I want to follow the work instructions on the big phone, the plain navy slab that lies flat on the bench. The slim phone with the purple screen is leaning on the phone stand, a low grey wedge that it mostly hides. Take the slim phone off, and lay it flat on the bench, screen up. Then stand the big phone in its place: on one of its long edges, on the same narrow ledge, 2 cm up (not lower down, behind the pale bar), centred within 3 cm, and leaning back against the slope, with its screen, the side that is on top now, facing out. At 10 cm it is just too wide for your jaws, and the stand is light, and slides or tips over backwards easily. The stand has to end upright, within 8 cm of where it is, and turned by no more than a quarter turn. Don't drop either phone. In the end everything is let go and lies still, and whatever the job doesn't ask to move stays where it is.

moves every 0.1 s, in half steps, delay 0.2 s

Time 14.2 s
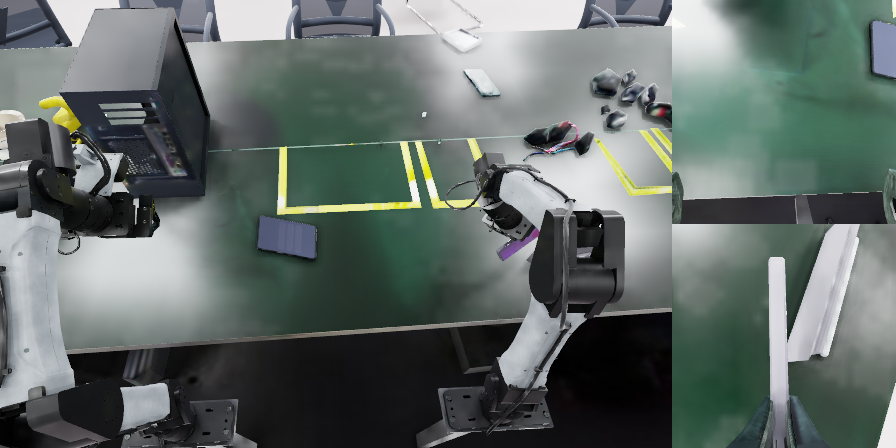C555 R604687368566575505555457428008 L406633340499588547600498506098

R446474560484458469494
R441482562484458469494
R439488562482458467494
R442500560486460467494
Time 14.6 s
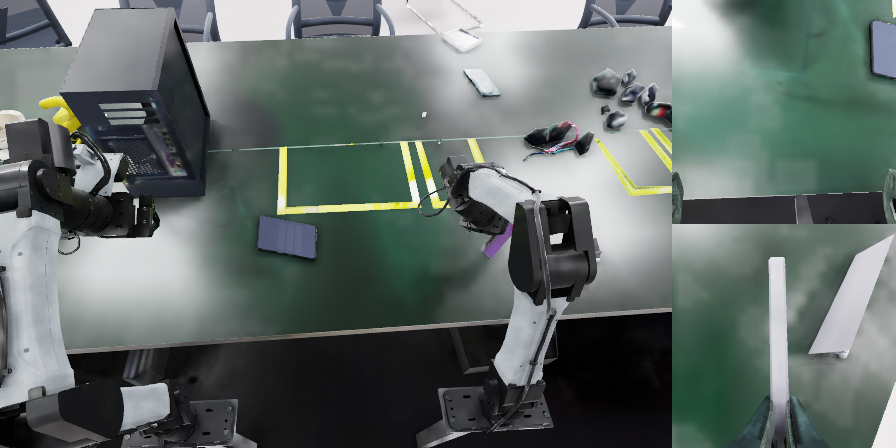C555 R594689373571570509562443447008 L406633340499588547600498506098

R444510556490462469494
R465494548498474476494
R473494546502478478494
R474496550505480480494
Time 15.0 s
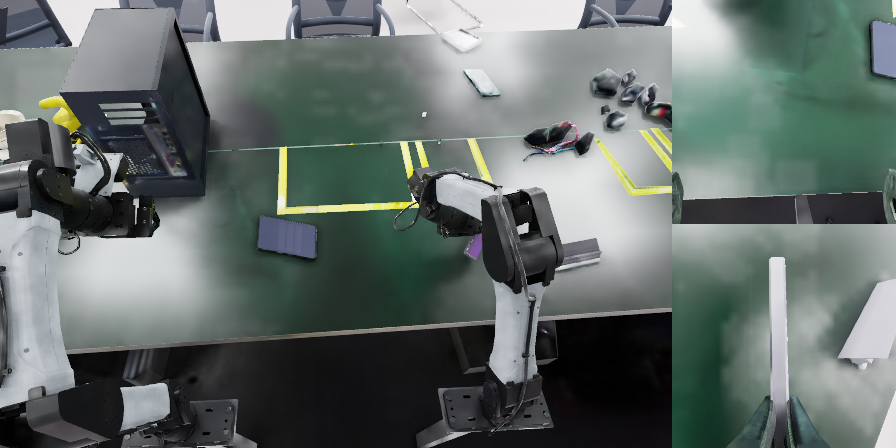C555 R583696376576563513563430467008 L406633340499588547600498506098

R477502546505482480494
R481506541503484480494
R487500539505488482494
R489508535505490486494
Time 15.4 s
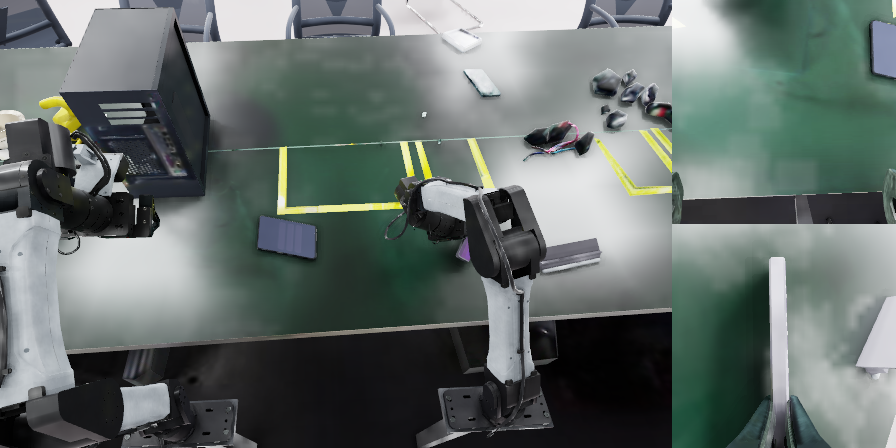C555 R580701378579558517561425473008 L406633340499588547600498506098

R488506531503492492494
R488502525502494496494
R486500523502494500514
R484500523502494502512
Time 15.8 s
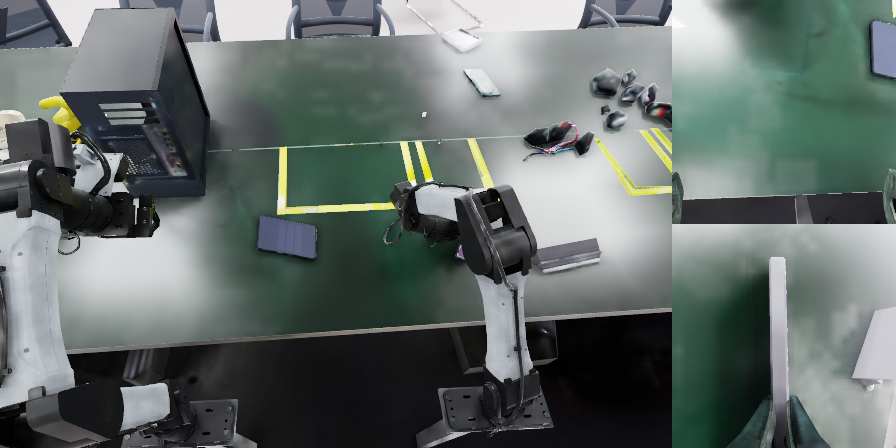C555 R581703380583552520555421474008 L406633340499588547600498506098

R484500525502494502520
R482494527504494500511
R480488527504494498510
R478484527504496498505
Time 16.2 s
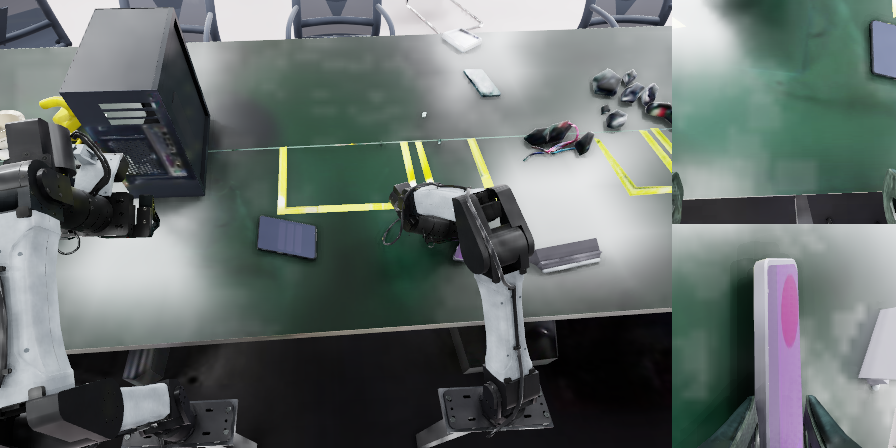C555 R580704380583553519556421475027 L406633340499588547600498506098

R474482528504496498500
R474484528
R470482528506498498506
R468478530506498500506
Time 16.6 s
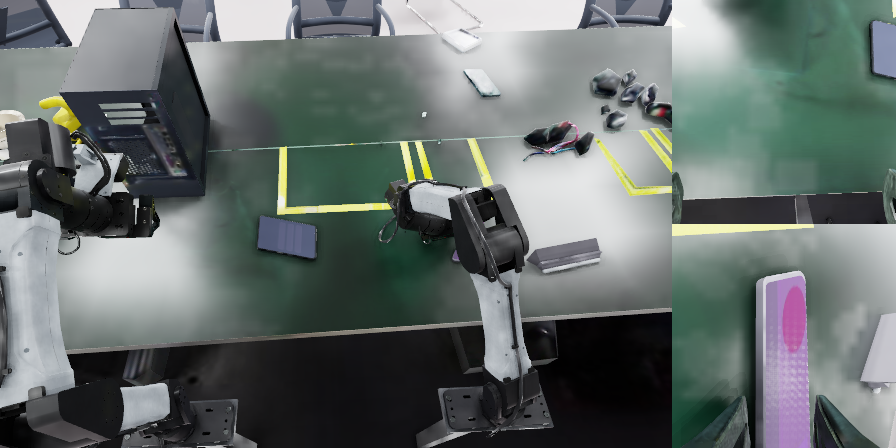C555 R577704383583553520556421476034 L406633340499588547600498506098

R464454530508498501507
R464430530508498501505
R474442526510498503500
R482468523512498503500
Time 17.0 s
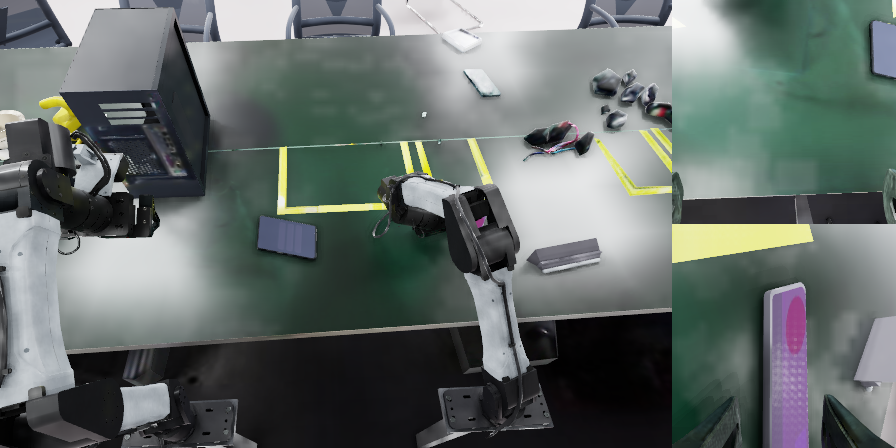C555 R573699384583552519556420477043 L406633340499588547600498506098

R493484514506498500500
R493486514
R493486514
R493486514
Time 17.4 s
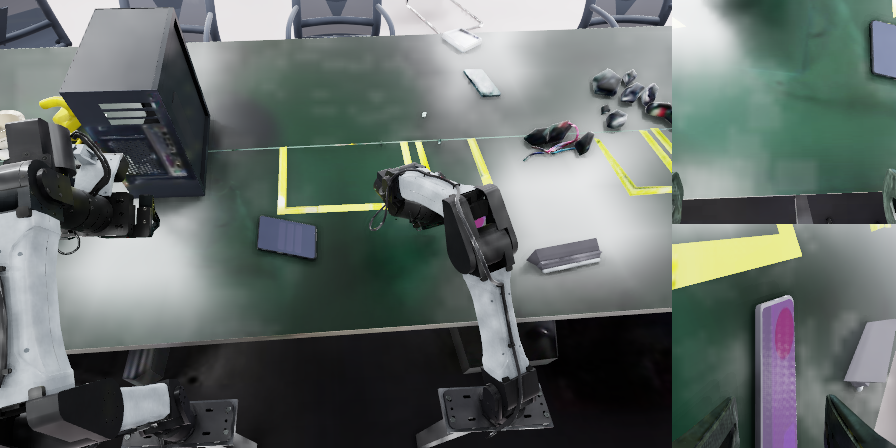C555 R571696386583552521556421475044 L406633340499588547600498506098

R495488510
R496492506
R498494504
R500494504
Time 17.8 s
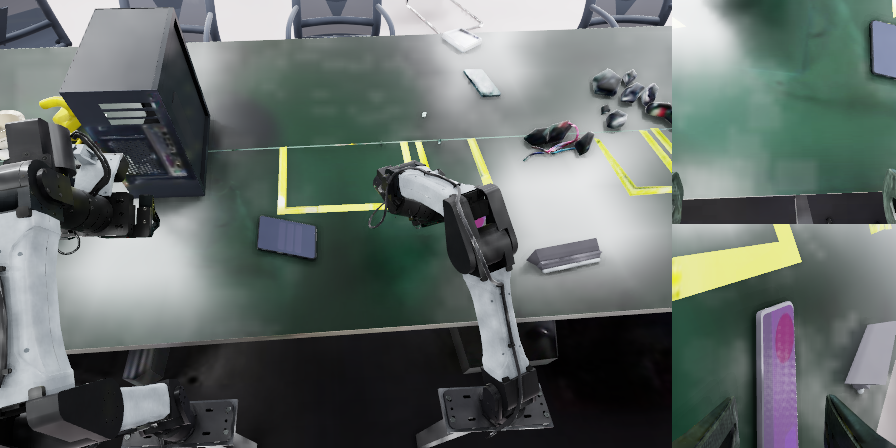C555 R571695387582552522557422474044 L406633340499588547600498506098

R502496502
hold
hold
hold
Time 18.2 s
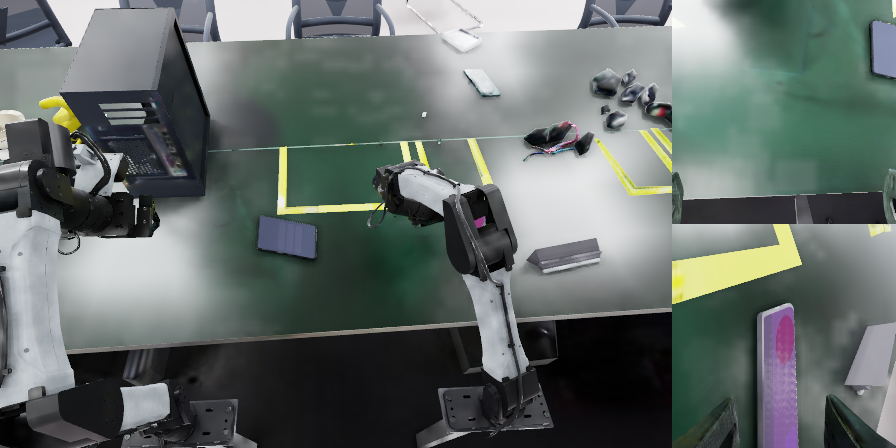C555 R570694388582552522557422474044 L406633340499588547600498506098

hold
hold
R476494500499486508500
R452490503497472518500
R434482493490460521492
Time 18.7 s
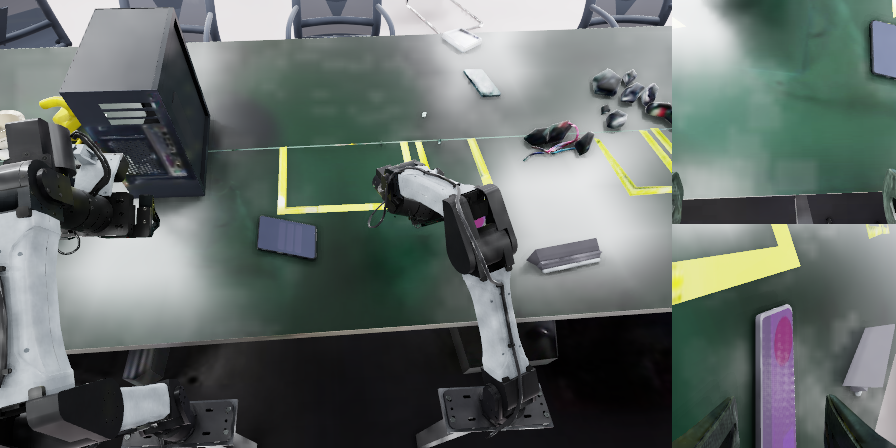C555 R570694388582552523557422474044 L406633340499588547600498506098

R429474487486454525492
R429474485482450525491
R431484483480450525495
R429492483478448525493
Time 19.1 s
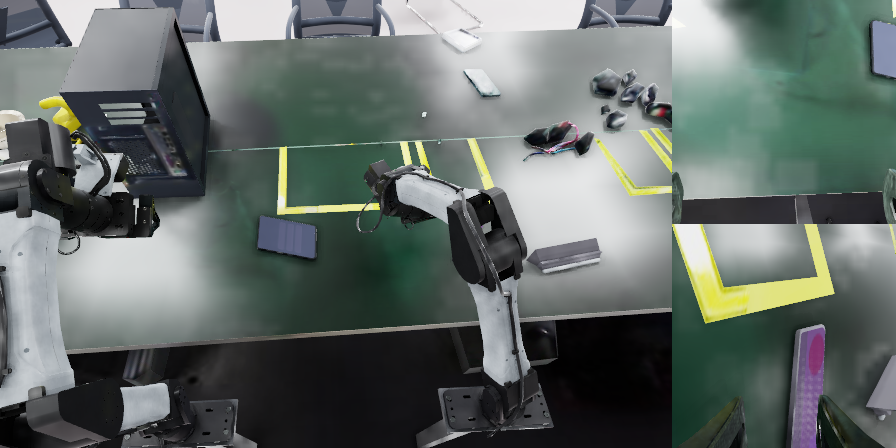C555 R560692390570559539568429484035 L406633340499588547600498506098

R427494483478446525495
R425494483480446527494
R423492483482446527500
R419494482482444527494
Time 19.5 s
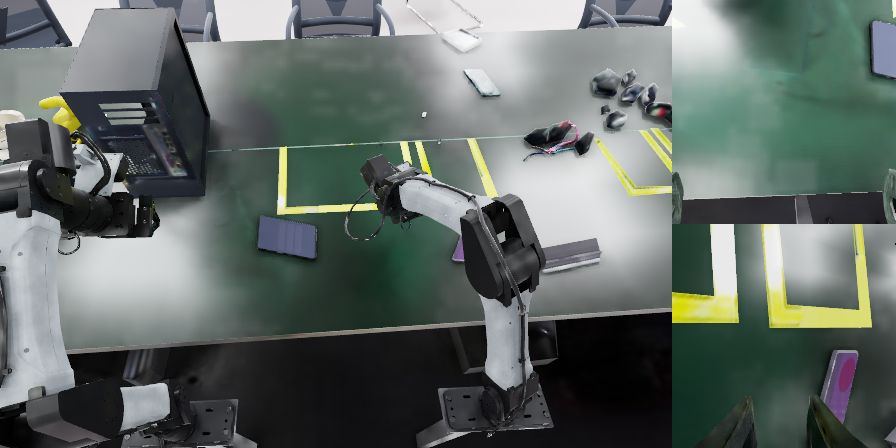C555 R549689391552569551578437506027 L406633340499588547600498506098

R417498482484444529500
R415500482484444529494
R415500480484444529500
R413500480484442529495
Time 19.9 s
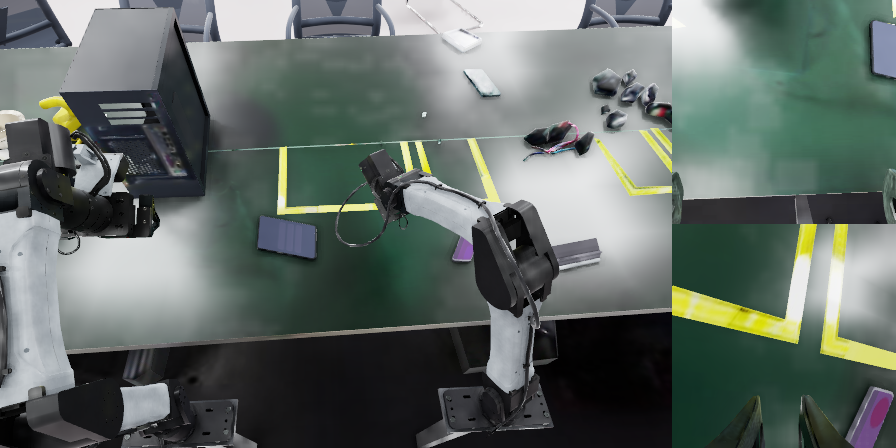C555 R538687391529576558580448528020 L406633340499588547600498506098

R411498480486442531500
R409498480486442533500
R409496480488442533500
R409494482490440533500
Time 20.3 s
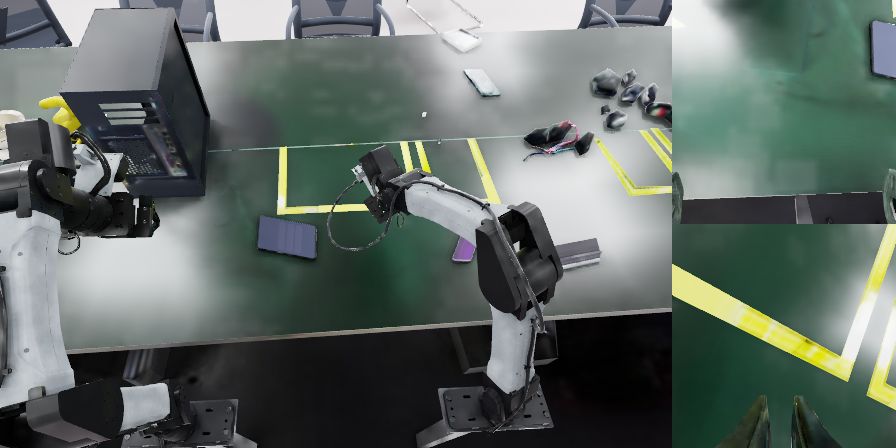C555 R527687392505581558576460551014 L406633340499588547600498506098

R407494485489440535500
R407496487489440535495
R402498491489442535495
R404508493487442535500
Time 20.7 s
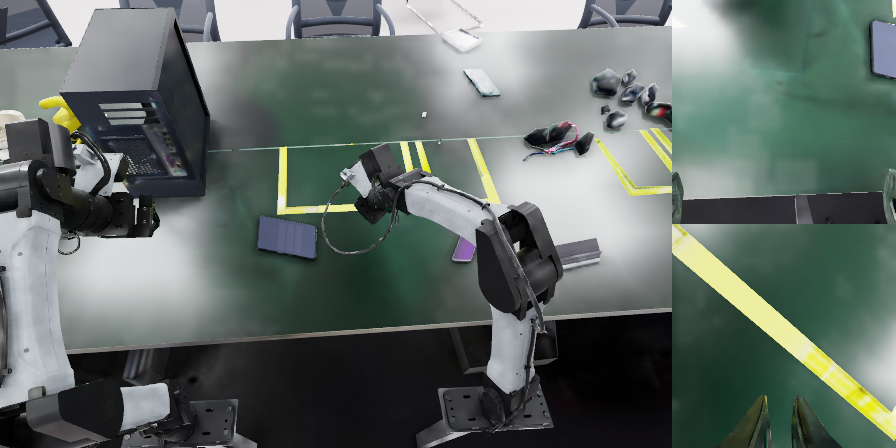C555 R515687390479583552565471571012 L406633340499588547600498506098

R408514492486442533500
R410510492487442535500
R414506492489442535500
R422504491487446535500
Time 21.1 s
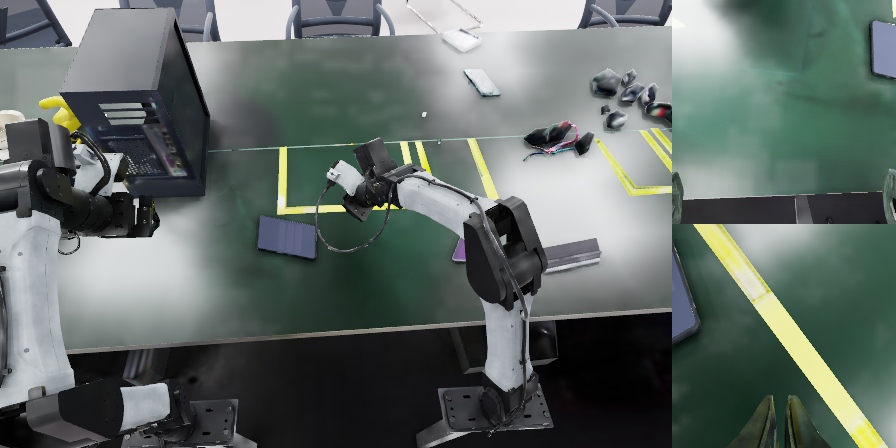C555 R502688391456580540547482586008 L406633340499588547600498506098

R433504487488450531500
R443502486490458527500
R461498487492468524500
R469496488492474522492
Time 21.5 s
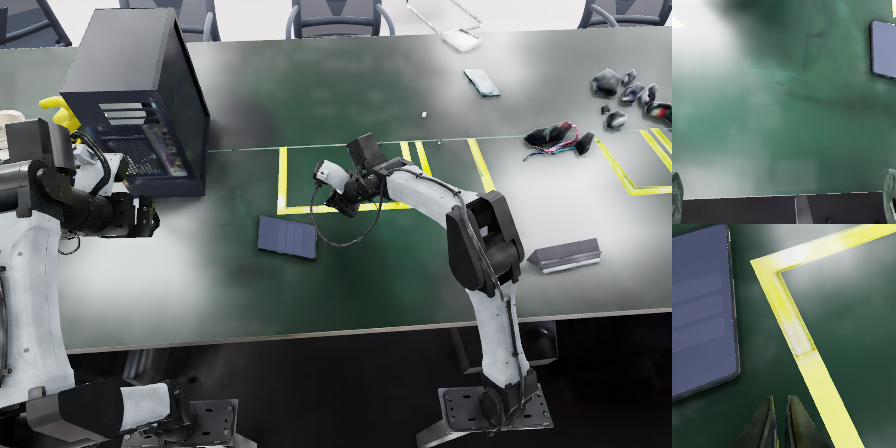C555 R490689392439575525528490596008 L406633340499588547600498506098

R473498490491476519492
R475500490491478517500
R476504492491478515500
R478502492491480515500
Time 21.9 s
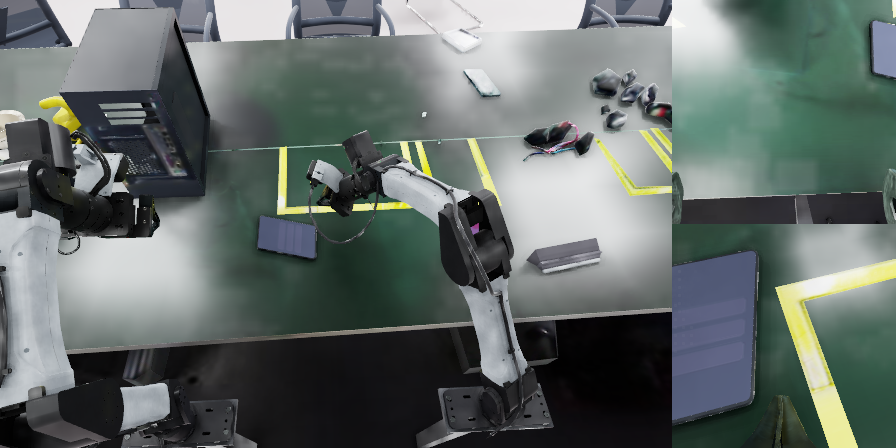C555 R485689391432571517517493598000 L406633340499588547600498506098

R478502492493480518500
R479502490493482518500
R485502491493486514500
R491500491491488511500
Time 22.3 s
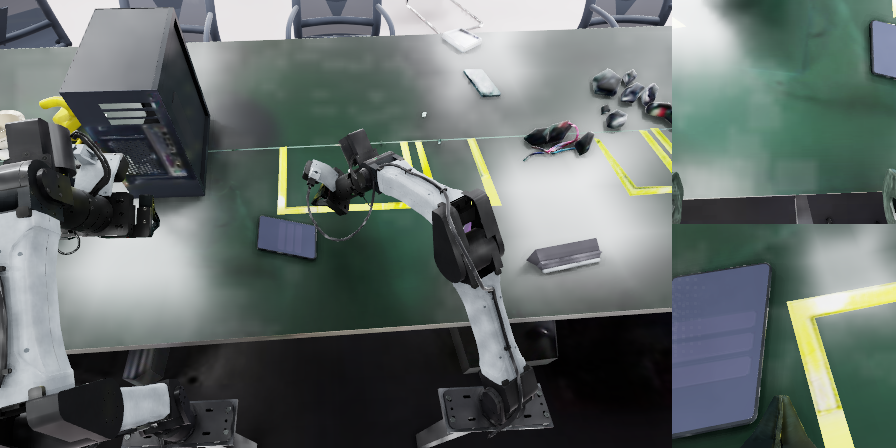C555 R482690392428569511510495599000 L406633340499588547600498506098

R495500490491490509500
R497500492493492510500
R497502492493494510500
R499502492493494510500
